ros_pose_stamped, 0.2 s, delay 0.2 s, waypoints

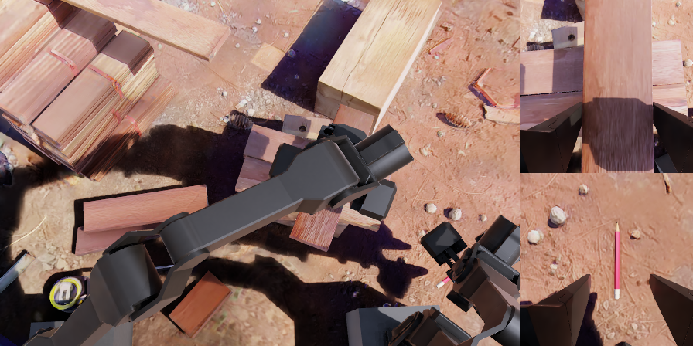R 133 -423 78, 20 -34 -92, -85 -53 1, 56. L 272 -164 220, 35 -15 -92, -40 -92 -1, 60. Camera 13 -28 975, 34 -2 -94, -4 -100 1
right_pose: {position: {x: 0.1331, y: -0.4233, z: 0.0779}, orientation: {x: 0.856, y: -0.475, z: 0.175, w: 0.102}}
right_gripper: {position: 0.0562}
left_pose: {position: {x: 0.2719, y: -0.1639, z: 0.2197}, orientation: {x: 0.960, y: -0.201, z: 0.192, w: 0.035}}
left_gripper: {position: 0.0603}

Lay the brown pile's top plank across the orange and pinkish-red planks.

right_pose: {position: {x: 0.1349, y: -0.4244, z: 0.0789}, orientation: {x: 0.858, y: -0.472, z: 0.175, w: 0.102}}
right_gripper: {position: 0.0576}
left_pose: {position: {x: 0.2723, y: -0.1679, z: 0.2158}, orientation: {x: 0.959, y: -0.201, z: 0.194, w: 0.037}}
left_gripper: {position: 0.0420}
